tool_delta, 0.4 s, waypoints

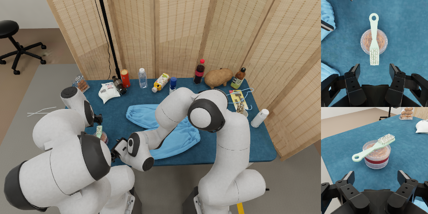R -274 1015 418, -69 55 48, 57 0 82, 85. L -375 917 518, -1 99 11, -99 0 -11, 58. Camera 1102, 1 82 57, 100 -1 0

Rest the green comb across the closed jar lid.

R500500501500500500501 L502499498500500499499
